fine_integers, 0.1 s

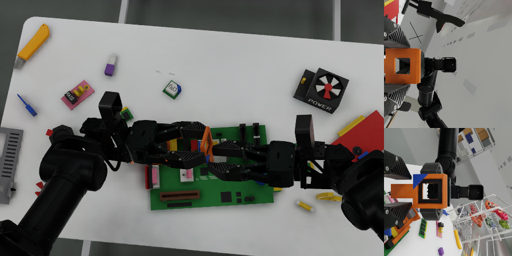R 374 14 194, 4 97 -25, 91 -14 -40, 36. L 392 38 225, -4 -97 26, -91 14 39, 55. Camera 128 38 1158, 31 3 -95, 10 -99 0
37409,1357,19364,-16197,-10061,-8237,3631,39205,3837,22494,11335,-7708,9391,5530

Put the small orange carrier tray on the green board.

37400,1333,19269,-16207,-10069,-8249,1142,39204,3835,22494,11341,-7715,9375,4436
